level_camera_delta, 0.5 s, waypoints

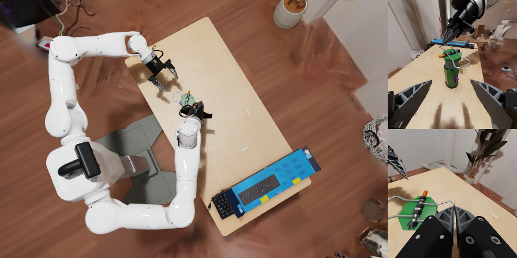R 36 1189 294, 24 64 73, 97 -13 -21, 3. L -116 1203 404, 61 51 -61, -70 0 -71, 82. Camera 1407, 0 99 14, 100 0 0

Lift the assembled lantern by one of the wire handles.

R487470502500500500497 L500500500500500500501
